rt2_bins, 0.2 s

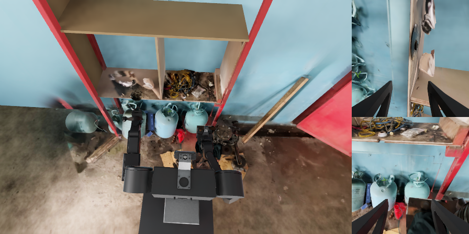R 445 -141 186, 93 12 -34, 12 -99 0, 59. L 558 343 202, 96 11 -27, 27 3 96, 49. Camera -143 40 1389, 49 1 -87, 6 -100 2

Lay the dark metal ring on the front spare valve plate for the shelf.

1 128 128 128 128 128 128 102 128 128 128 128 128 128 127
